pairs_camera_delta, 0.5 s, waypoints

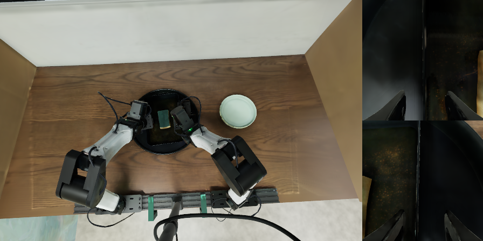R 7 -23 888, -13 -34 93, 99 -11 9, 36. L -177 1 878, 4 -10 99, 99 -16 -6, 37. Camera 872, -1 -33 -94

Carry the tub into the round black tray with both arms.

R: position x=+5 y=-10 z=-64 rotation rx=-1.8 ry=-2.2 rz=+0.8 grip=+7 | L: position x=-10 y=-9 z=-65 rotation rx=-0.7 ry=+0.3 rz=-0.6 grip=+8
